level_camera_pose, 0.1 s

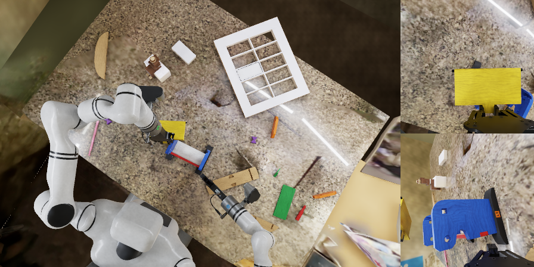R 17 1106 -46, -61 50 61, 36 86 -35, 3. L -116 958 81, 14 97 -21, 98 -16 -7, 22. Camera 1163, 1 99 11, 100 -1 0
R504776239439550561536586465003 L471739270514597479598484493022

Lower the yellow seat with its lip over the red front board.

R504776239439550561536586465004 L477737263515596478596481481000
